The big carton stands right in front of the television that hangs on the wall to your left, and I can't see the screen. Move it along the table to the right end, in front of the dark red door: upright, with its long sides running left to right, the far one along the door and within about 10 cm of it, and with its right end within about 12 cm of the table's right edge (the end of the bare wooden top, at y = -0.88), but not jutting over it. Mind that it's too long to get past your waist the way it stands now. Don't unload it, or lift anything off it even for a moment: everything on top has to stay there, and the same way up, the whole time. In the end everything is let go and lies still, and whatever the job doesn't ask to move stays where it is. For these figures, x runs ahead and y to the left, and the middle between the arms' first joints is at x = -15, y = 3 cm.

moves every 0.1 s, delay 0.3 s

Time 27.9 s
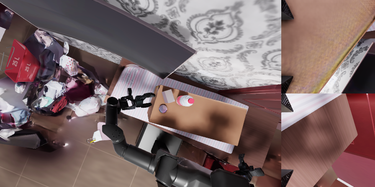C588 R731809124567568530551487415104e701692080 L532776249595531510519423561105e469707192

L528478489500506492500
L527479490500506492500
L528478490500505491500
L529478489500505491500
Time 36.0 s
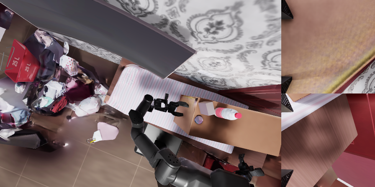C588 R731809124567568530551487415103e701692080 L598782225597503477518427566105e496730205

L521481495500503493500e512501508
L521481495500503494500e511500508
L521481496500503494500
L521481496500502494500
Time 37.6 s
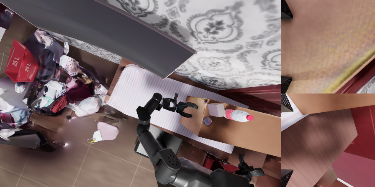C588 R731809124567568530551487415103e701692080 L614777222595496470518425563105e507733210

L521479495500503494500
L521479495500502494500
L520480495500502494500
L520480495500502494500
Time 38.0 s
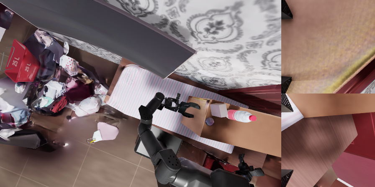C588 R731809124567568530551487415103e701692080 L618776222595495468518424563105e510733211

L521480496499502494500
L520480496499502494500e515499507
L519480496500502494500e513498507
L516481496500502495500
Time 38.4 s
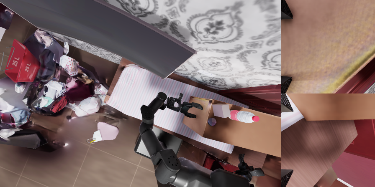C588 R731809124567568530551487415103e701692080 L621775221594494467517424562105e512734211

L516481497499502495500
L516481497499502495500
L516481496499501494500
L515481496500501494500
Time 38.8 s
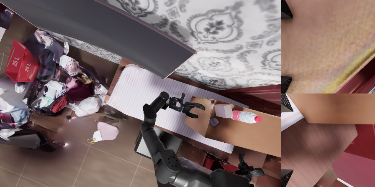C588 R731809124567568530551487415103e701692080 L625773221594493465517423562105e515733213

L515482496500501495500
L513482497499501495500
L511483497499501495500
L510483497499501495500
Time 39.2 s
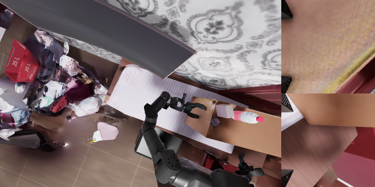C588 R731809124567568530551487415103e701692080 L627773220593493464517423561105e517733213

L510483497499501495500
L510483497499501495500
L510483497499501495500
L510483497499501495500
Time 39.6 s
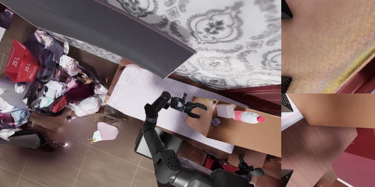C588 R731809124567568530551487415103e701692080 L627772220593492464517423561105e518733214

L510483497499501495500
L511483496499502495500
L513482496499503495500
L515481495499503494500
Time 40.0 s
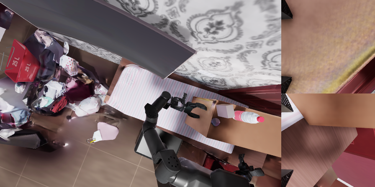C588 R731809124567568530551487415103e701692080 L627772220593492464517423561105e518733214

L516481494500502494500
L518480493500502494500
L519480493499501495500
L522478493499502495500
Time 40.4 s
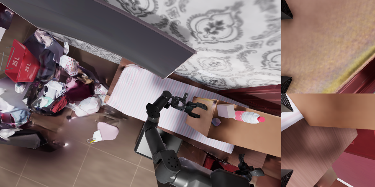C588 R731809124567568530551487415103e701692080 L629772220592492462518423561105e521733214

L522477492499502494500
L523477493499502494500
L523477494499502494500
L523477495500502494500
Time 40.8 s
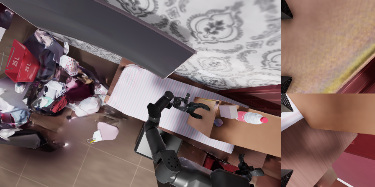C588 R731809124567568530551487415103e701692080 L633771219592491462518422560105e523734214

L523477495500502494500
L524477495500502494500
L524477496499502494500
L524477496499502494500
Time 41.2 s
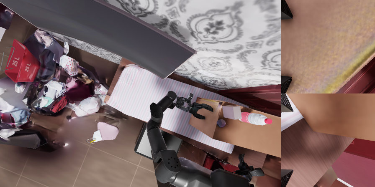C588 R731809124567568530551487415103e701692080 L637769218591490460517422560105e526734215

L524477497499502494500
L524477497500501495500
L524477498500501495500
L523478498499501495500
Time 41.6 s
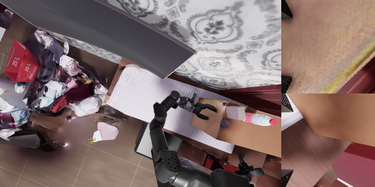C588 R731809124567568530551487415103e701692080 L643767217590489458517421559105e532734215

L521479498499501495500
L519480498499500495500
L517481498499500496500
L516482499499500496500
